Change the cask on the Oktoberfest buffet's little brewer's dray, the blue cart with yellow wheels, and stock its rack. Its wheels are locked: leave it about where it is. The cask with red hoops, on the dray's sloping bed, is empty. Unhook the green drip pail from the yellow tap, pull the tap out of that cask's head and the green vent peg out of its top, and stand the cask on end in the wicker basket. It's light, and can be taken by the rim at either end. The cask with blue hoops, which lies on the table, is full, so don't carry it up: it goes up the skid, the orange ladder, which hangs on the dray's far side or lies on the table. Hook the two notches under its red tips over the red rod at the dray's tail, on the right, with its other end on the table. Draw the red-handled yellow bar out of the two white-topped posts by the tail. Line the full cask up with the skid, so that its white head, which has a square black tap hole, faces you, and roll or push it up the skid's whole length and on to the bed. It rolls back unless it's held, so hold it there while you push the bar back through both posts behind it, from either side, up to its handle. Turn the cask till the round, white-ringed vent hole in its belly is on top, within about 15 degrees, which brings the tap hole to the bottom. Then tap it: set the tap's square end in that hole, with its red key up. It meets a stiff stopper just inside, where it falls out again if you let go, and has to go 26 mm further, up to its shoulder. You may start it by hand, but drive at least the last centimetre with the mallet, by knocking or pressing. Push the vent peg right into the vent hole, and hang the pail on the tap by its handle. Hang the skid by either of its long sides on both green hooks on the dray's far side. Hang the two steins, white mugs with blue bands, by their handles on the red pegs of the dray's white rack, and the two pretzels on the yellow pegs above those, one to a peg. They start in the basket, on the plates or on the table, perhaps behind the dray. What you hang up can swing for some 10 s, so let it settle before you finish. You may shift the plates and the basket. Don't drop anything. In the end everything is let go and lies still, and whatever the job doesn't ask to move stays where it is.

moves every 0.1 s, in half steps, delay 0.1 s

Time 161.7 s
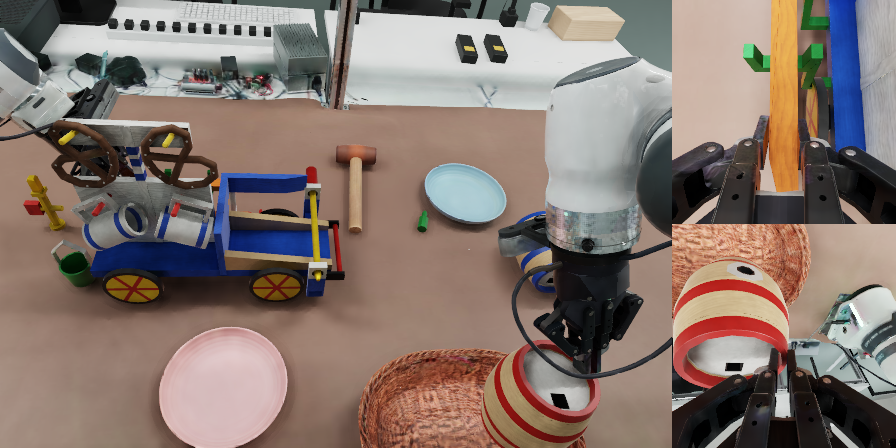C548 R593626308530586458593484532008e671515291 L421656404552585504508500400021e403526310

R492522497497506506493
R490524497497506506493
R490522495496506504493
R490516495496506504493
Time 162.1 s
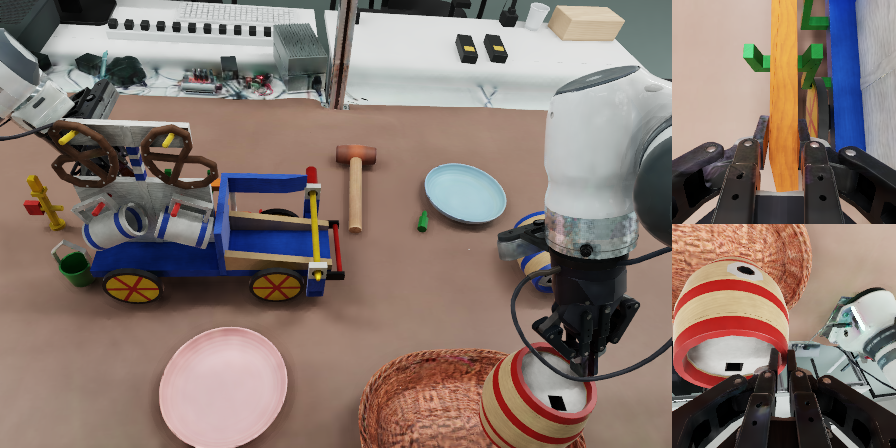C548 R593628309529586458593484532008e671515291 L421656404552585504508500400021e403526310

R490512495496506504493
R488508495496506504493
R488506495497506506493
R488504495497506506493
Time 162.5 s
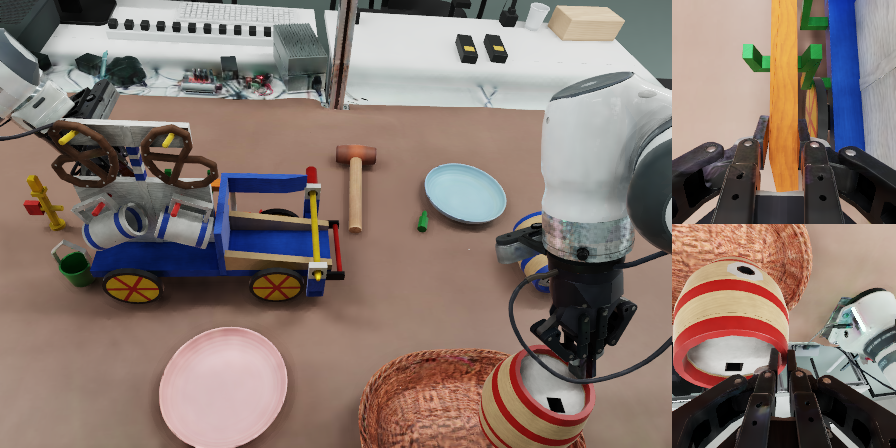C548 R593629309529586458593484532008e670515292 L422656404552585504508500400021e403526310

R488504495497506506493
R490504495496506504493
R490504495496506504493
R490504495496506504493
R490504495496506504493
R490504495496506504493
R492504497498506504493
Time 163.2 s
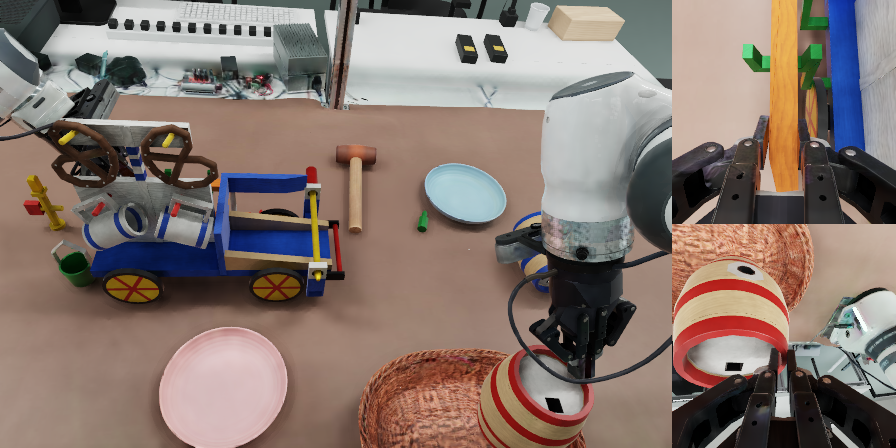C548 R592629308528586457594485531008e670515292 L422656404552585504508500400021e403526310

R494504497
hold
hold
hold
